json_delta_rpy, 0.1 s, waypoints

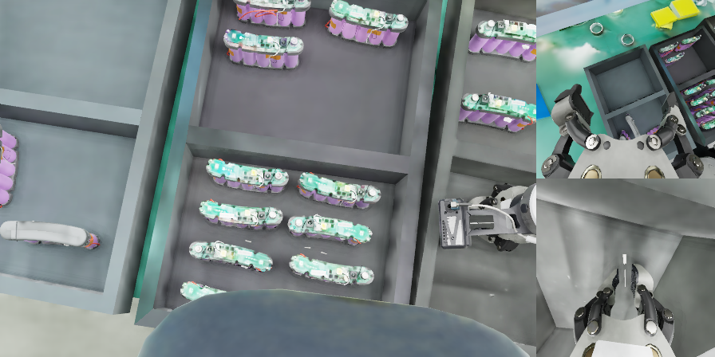R 349 -279 33, -4 27 -96, 98 18 0, 21. L 453 442 367, 73 -33 -60, -39 -92 3, 121. Camera 190 24 1049, 17 3 -98, 15 -99 0

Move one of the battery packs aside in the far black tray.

{"right": {"position": {"x": 0.4, "y": 2.4, "z": 23.6}, "rotation": {"roll": -0.2, "pitch": 0.0, "yaw": 0.6}, "grip": 0.32}}
